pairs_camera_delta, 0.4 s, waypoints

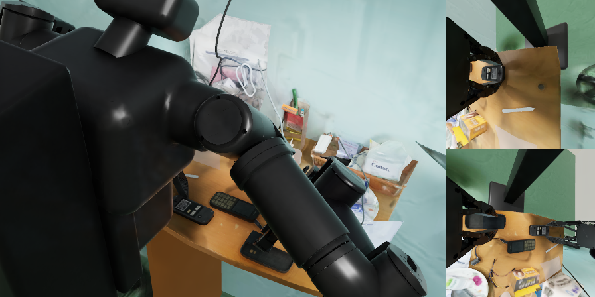R 91 206 1262, -40 53 75, 47 -58 66, 37. L -117 133 1403, 37 83 41, 54 -55 64, 49. Camera 1035, 0 -76 -65

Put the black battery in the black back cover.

R: position x=+17 y=+18 z=-5 rotation rx=-0.4 ry=+0.2 rz=-0.1 grip=-13 | L: position x=+0 y=+0 z=+0 rotation rx=+0.1 ry=-0.7 rz=-0.4 grip=-13
